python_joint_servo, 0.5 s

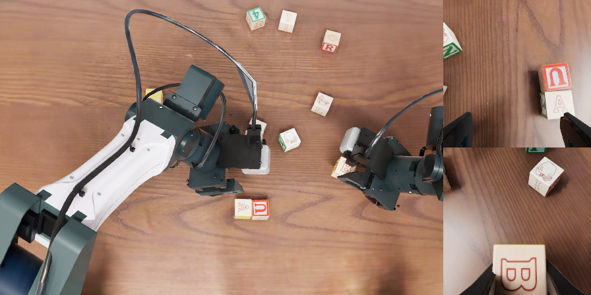R joints -11 83 41 -38 -39 -72, 263 -195 79, 27 58 -77, 90 -43 -1, 29. L joints -30 99 62 -38 34 59, 257 -7 91, -8 -59 -80, -100 9 4, 60. Camera 26 37 894, 32 -2 -95, 0 -100 2
right.servo_j([-0.188, 1.440, 0.716, -0.662, -0.678, -1.255])
right.gripper.move(0.029)
left.servo_j([-0.520, 1.734, 1.088, -0.656, 0.594, 1.034])
left.gripper.move(0.060)

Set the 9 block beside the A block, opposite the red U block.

right.gripper.move(0.009)
left.servo_j([-0.415, 2.108, 1.667, -1.049, 0.644, 1.447])
